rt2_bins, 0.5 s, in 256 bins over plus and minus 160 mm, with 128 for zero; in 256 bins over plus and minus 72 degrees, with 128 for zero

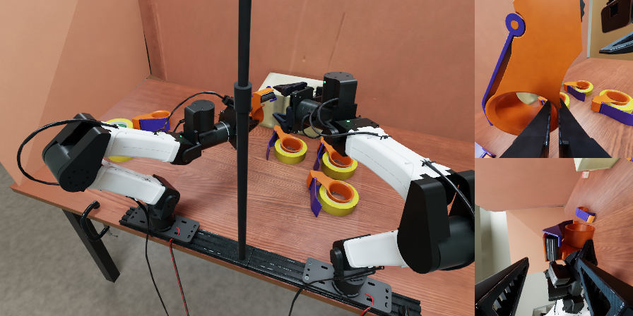R 264 16 328, 47 86 -18, -15 -12 -98, 69. L 286 84 234, 82 -56 -10, -56 -80 -21, 9. Camera -396 -123 733, 70 26 -67, 35 -94 0

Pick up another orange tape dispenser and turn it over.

0 139 136 129 125 124 123 78 128 128 128 128 128 128 255
